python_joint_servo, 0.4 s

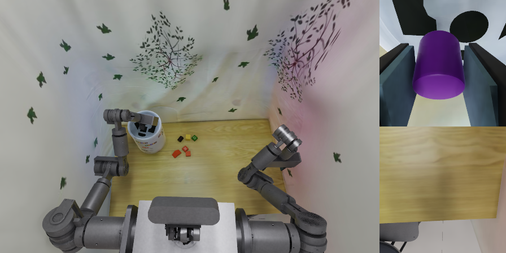R joints -52 107 121 -116 133 -133 125, 319 -411 231, 0 -1 -100, 2 -100 1, 82. L joints 24 96 86 71 1 -110 10, 554 233 275, 45 -10 -89, 20 98 -1, 27. Camera -19 -18 1266, 48 2 -88, 3 -100 -1
right.servo_j([-0.910, 1.870, 2.116, -2.025, 2.326, -2.328, 2.187])
right.gripper.move(0.082)
left.servo_j([0.421, 1.669, 1.507, 1.241, 0.020, -1.917, 0.174])
left.gripper.move(0.027)

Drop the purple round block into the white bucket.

left.servo_j([0.439, 1.650, 1.497, 1.227, 0.007, -1.886, 0.192])
left.gripper.move(0.015)
